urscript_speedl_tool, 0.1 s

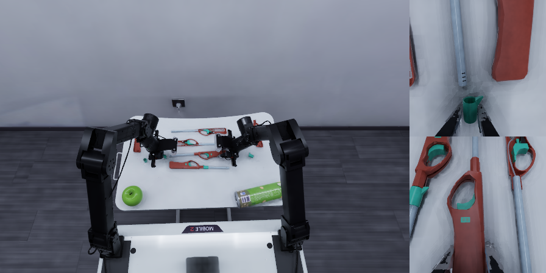R 57 983 474, -72 70 -4, -6 -1 100, 30. L -196 972 459, 25 97 -1, 0 -1 -100, 13. Camera 996, -1 87 50, 100 1 0

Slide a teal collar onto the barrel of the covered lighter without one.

speedl(in_tool([0.000, 0.000, 0.000, 0.00, 0.00, 0.00]), a=5) # right
rq_move(208) # right
speedl(in_tool([0.010, -0.012, 0.024, 0.06, 0.01, -0.18]), a=5) # left
rq_move(255) # left
